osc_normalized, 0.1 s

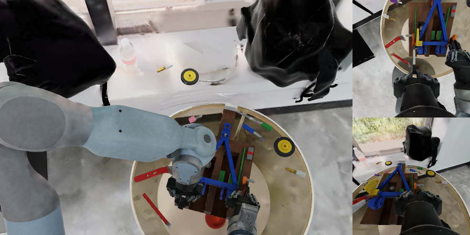R 436 -77 163, 74 10 -66, 14 -99 0, 9. L 295 70 234, -25 -3 -97, 15 -99 0, 16. Camera 129 17 1232, 37 15 -92, 39 -92 0

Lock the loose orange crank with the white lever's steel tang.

[0.000, 0.000, 0.000, 0.000, 0.000, 0.000, 1.00, 0.007, 0.000, -0.006, -0.004, 0.002, 0.002, 1.00]
